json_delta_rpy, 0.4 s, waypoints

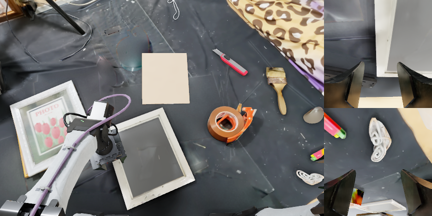R 146 -509 82, 2 1 -100, -99 17 -2, 78. L 197 187 72, -1 1 -100, 37 -93 -1, 55. Camera 64 22 827, 40 -1 -91, -2 -100 0

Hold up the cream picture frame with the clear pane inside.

{"right": {"position": {"x": -4.2, "y": -1.5, "z": 1.2}, "rotation": {"roll": 0.5, "pitch": 1.2, "yaw": -1.3}, "grip": 0.89}, "left": {"grip": 0.62}}
